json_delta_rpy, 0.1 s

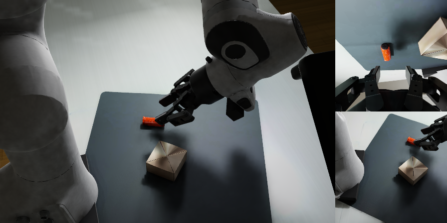R 246 116 76, -64 30 -71, -43 -91 0, 46. Camera 91 -432 700, 19 64 -74, 96 -28 0

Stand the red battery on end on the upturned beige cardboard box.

{"arm": {"position": {"x": 0.3, "y": 2.6, "z": -0.5}, "rotation": {"roll": 0.0, "pitch": 0.2, "yaw": 0.5}, "grip": 0.54}}
